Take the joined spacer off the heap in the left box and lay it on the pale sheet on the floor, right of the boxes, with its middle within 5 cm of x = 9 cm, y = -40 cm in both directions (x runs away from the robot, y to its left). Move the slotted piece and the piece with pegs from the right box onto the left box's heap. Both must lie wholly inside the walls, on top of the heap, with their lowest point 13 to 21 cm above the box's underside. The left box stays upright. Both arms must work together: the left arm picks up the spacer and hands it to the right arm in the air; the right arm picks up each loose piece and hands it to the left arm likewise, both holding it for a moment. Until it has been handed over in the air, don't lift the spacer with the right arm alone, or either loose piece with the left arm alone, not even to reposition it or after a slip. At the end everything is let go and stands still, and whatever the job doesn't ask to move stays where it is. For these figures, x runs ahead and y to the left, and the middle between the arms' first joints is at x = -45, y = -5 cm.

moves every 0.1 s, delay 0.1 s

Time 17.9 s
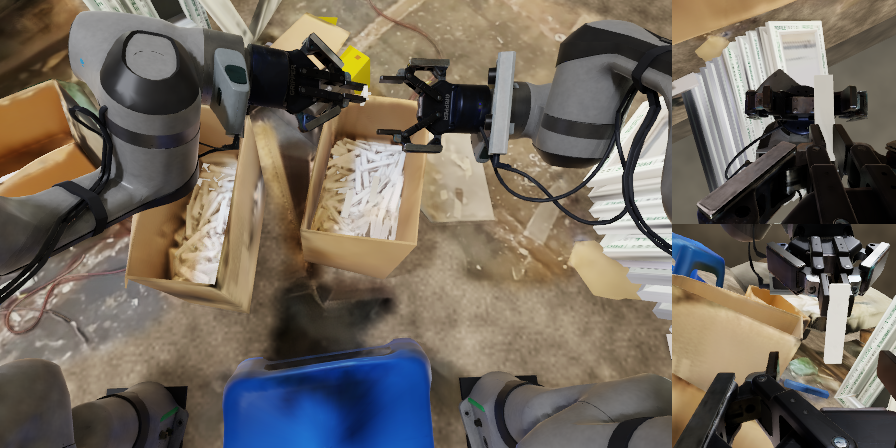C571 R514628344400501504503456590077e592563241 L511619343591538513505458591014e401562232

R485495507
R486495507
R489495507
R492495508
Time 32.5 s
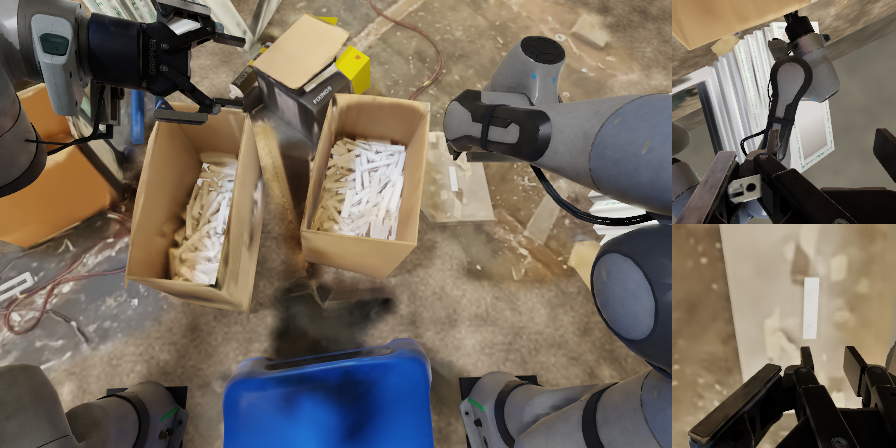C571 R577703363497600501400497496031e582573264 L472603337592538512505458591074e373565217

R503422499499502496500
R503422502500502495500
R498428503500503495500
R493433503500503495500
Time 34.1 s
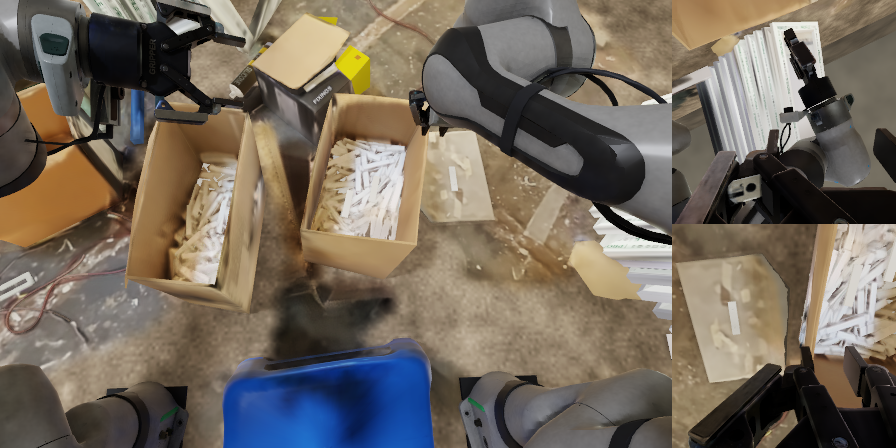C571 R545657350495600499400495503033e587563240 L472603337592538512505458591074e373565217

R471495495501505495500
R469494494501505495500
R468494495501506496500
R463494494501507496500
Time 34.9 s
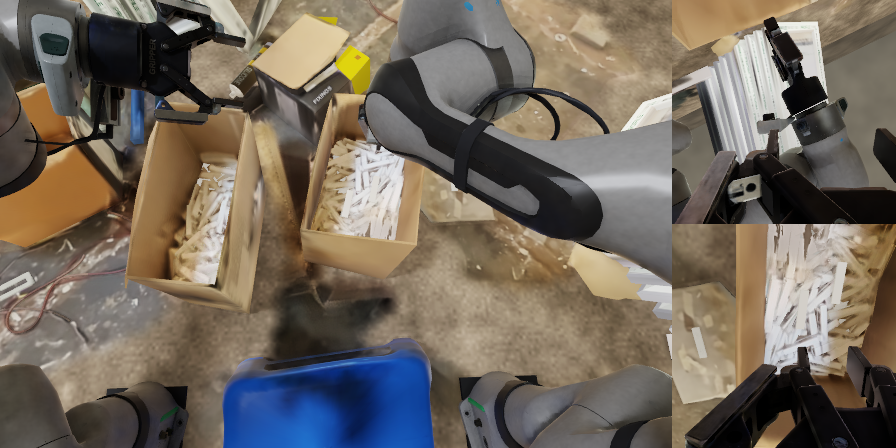C571 R524656341495600499401495509035e584563239 L472603337592538512505458591074e373565217

R465516500502507496500
R465526503502507497500
R472527508502506497500
R479537509502505497500
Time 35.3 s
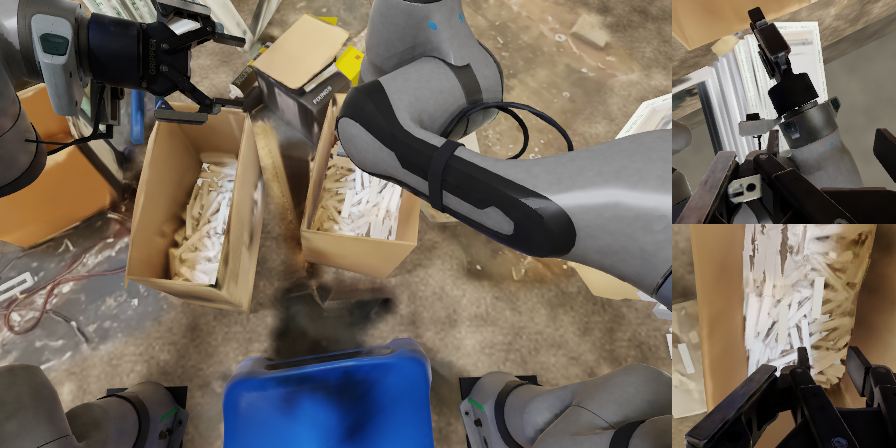C571 R515658336495600499401495513035e582563239 L472603337592538512505458591074e373565217

R484544510502505497500
R487543510502505497500
R490546509502505497500
R492549509502504498500
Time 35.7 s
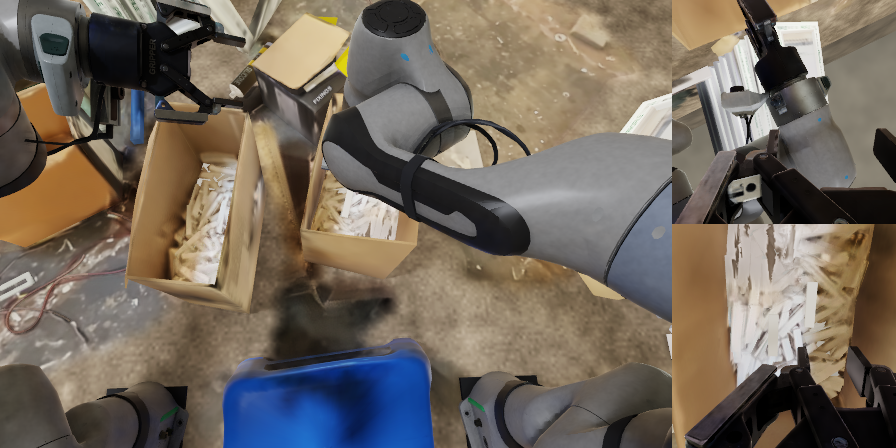C571 R511667336495600499401496515035e579564243 L472603337592538512505458591074e373565217

R494552510502504498500
R495539509502504498500
R495540509502504498500
R494542509502503498500
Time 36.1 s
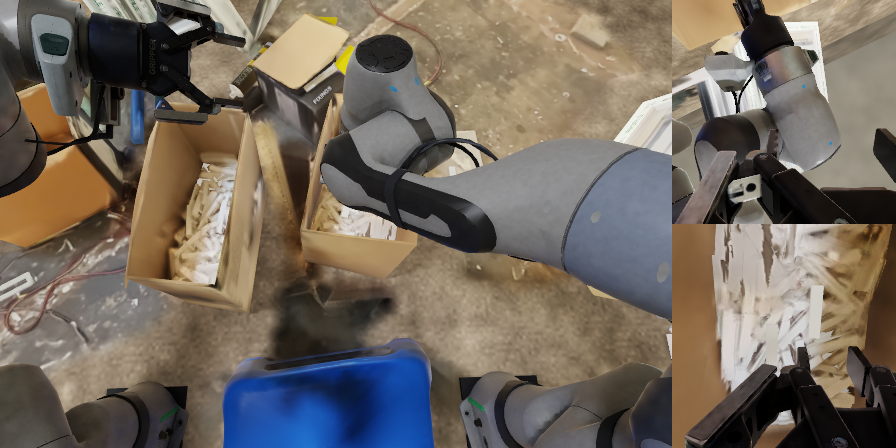C571 R511681336496600499401496516035e575566247 L472603337592538512505458591074e373565217

R494542509502503498500
R494546508502503498500
R494545508502503499500
R494541508502503499500
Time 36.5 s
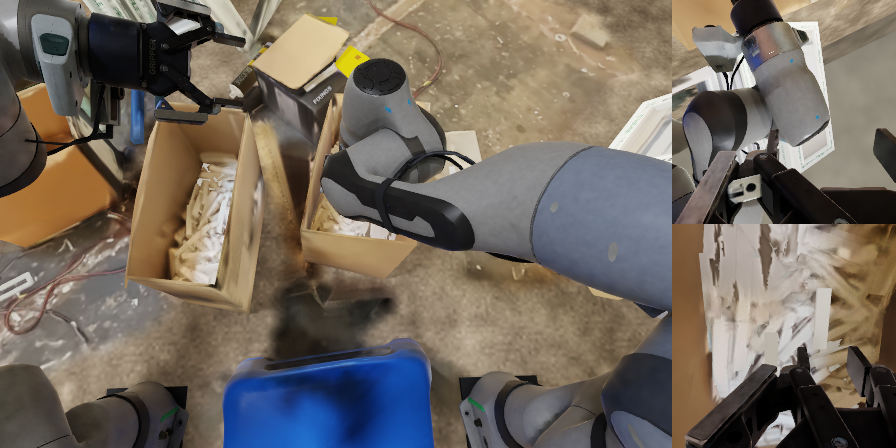C571 R511692336496600499401497517035e572568251 L472603337592538512505458591074e373565217

R494536508501503499500
R493530508
R493525508
R493520508
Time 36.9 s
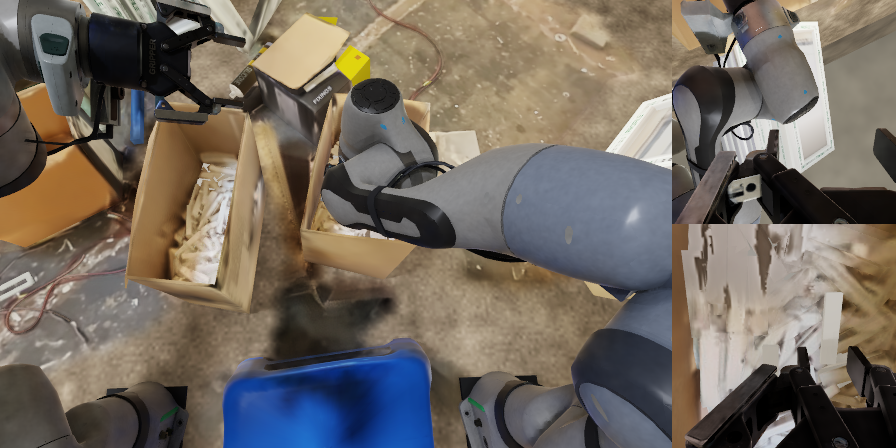C571 R511701336497600499401497517035e569571255 L472603337592538512505458591074e373565217

R493518507
R493517507
R493518507
R493517507
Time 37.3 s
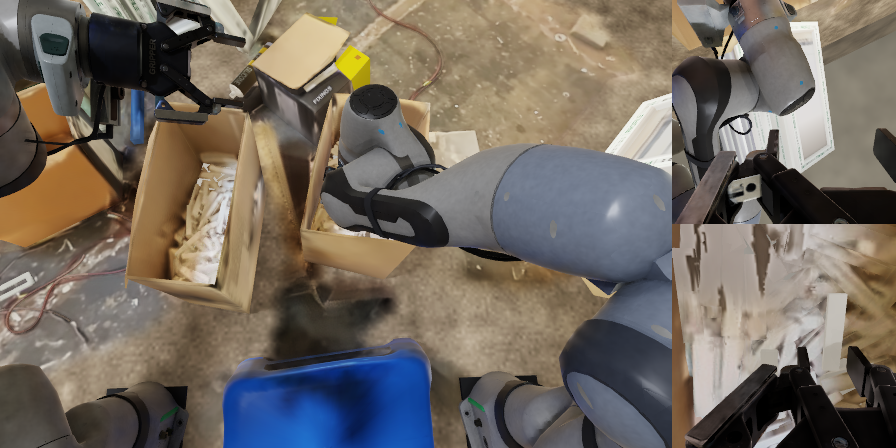C571 R511704337497600499401497517035e568572256 L472603337592538512505458591074e373565217

R493517506
R493517506
R493514506
R494512506
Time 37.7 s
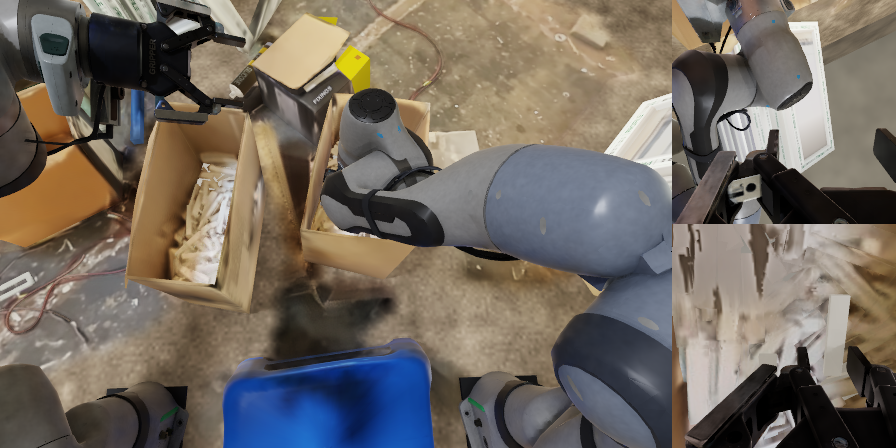C571 R511706337497600499401497517035e567573258 L472603337592538512505458591074e373565217

R494510506
R494509506
R494509506
R494509506
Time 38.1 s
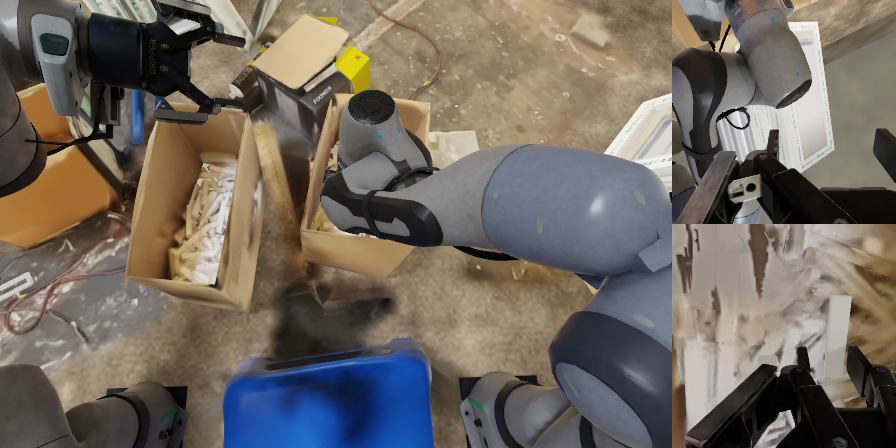C571 R511707337497600499401497517035e567573258 L472603337592538512505458591074e373565217

R494508506
R496506506
R497503506
R498501505
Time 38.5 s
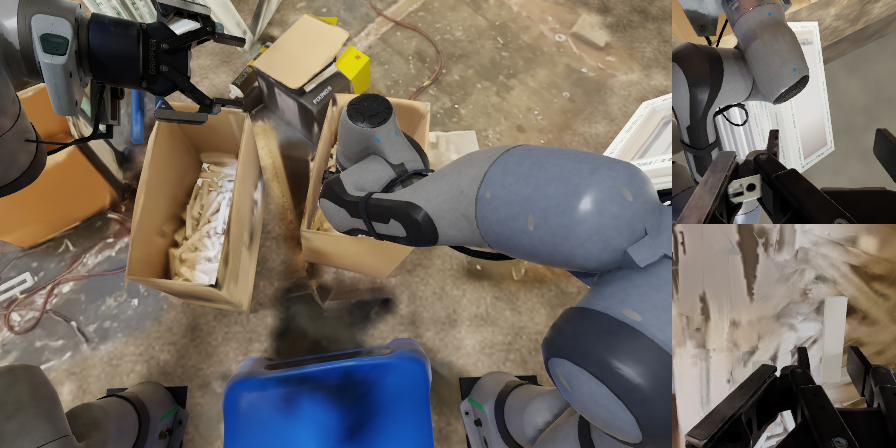C571 R510709337497600500402497519035e566574259 L472603337592538512505458591074e373565217

R499501504
R500501502
hold
hold
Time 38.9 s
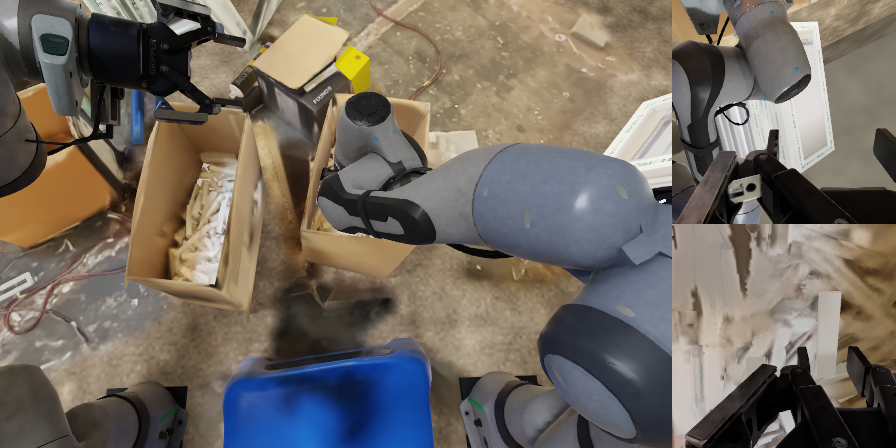C571 R509709338496600500402496520035e566574259 L472603337592538512505458591074e373565217

hold
hold
hold
hold
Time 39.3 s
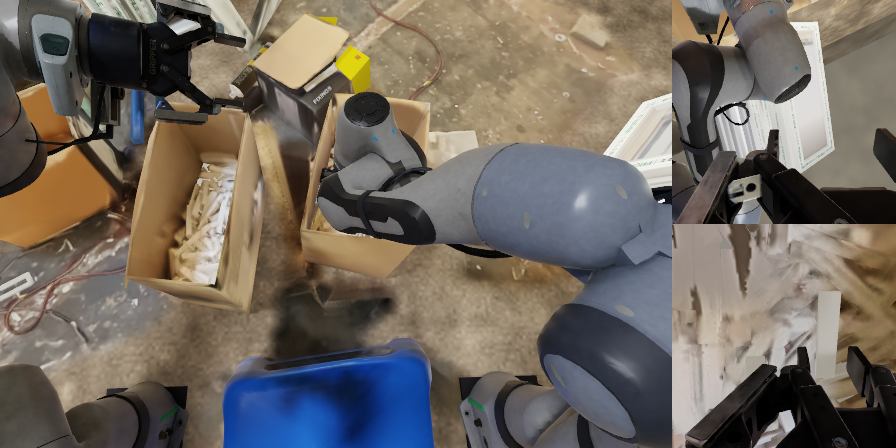C571 R509709338497600501402497519035e566574260 L472603337592538512505458591074e373565217

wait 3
R502502500
R502504500
R502504500
R501504500
R501504500
R501504500
R502504500500500499464
R501504500500500500464
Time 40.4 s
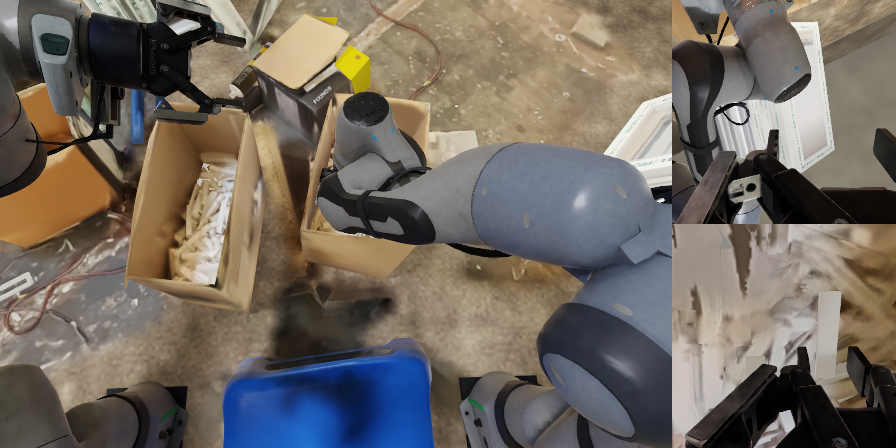C571 R509709338497600500402497519035e566574260 L472603337592538512505458591074e373565217

R501504500500499500465
R499504499500500500481
R498504498500499500486
R498504498500499500486
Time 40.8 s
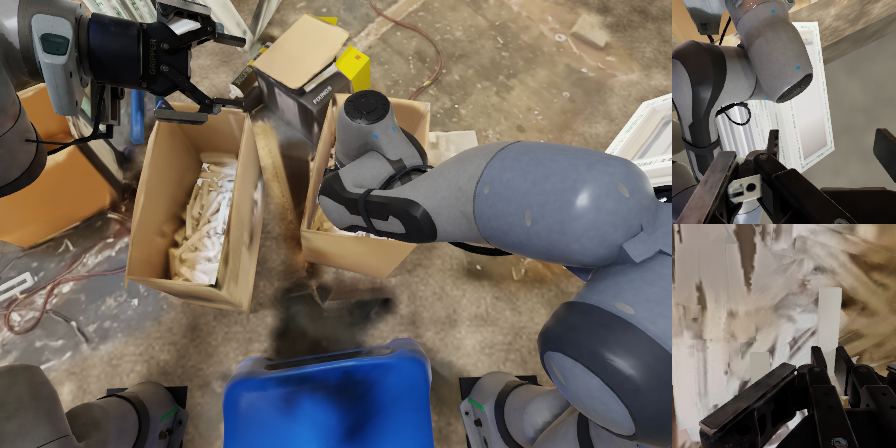C571 R510709339498600500402498519014e566574260 L472603337592538512505458591074e373565217

R498504498500499500486
R498504498
R498504498
R498504498
R498504498
R498497498
R498489498
R498474498
R498459498
R498453498
R499443496
R501439494
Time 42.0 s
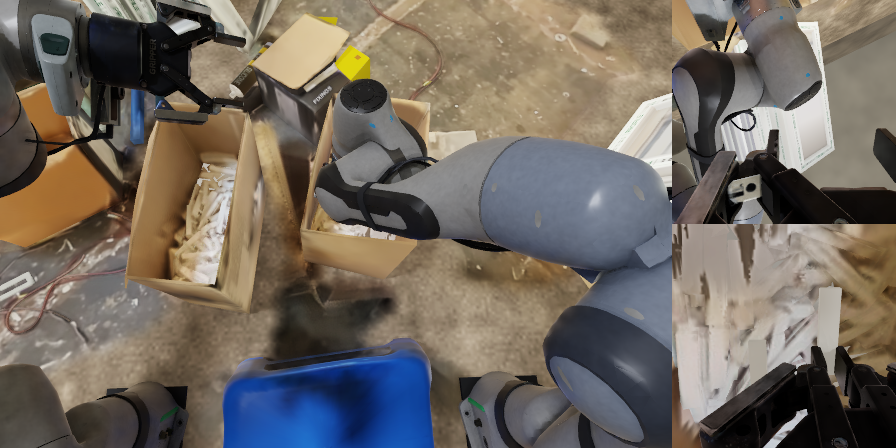C571 R509703340499600500402499519014e567573258 L472603337592538512505458591074e373565217

R501436492
R502435492501501503490
R502435492500501504490
R502439491500502504490
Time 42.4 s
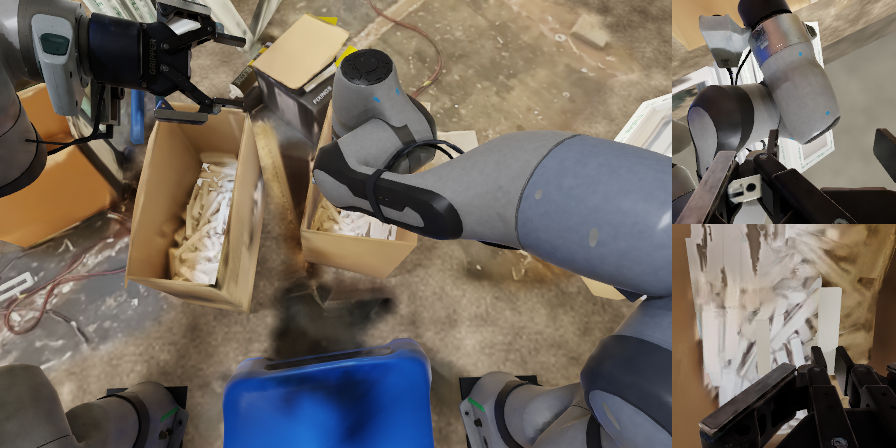C571 R509688341498600500402498519014e571569253 L472603337592538512505458591074e373565217

R502440490497503508490
R501441489495505511490
R500449488495504512490
R500448488493505517490
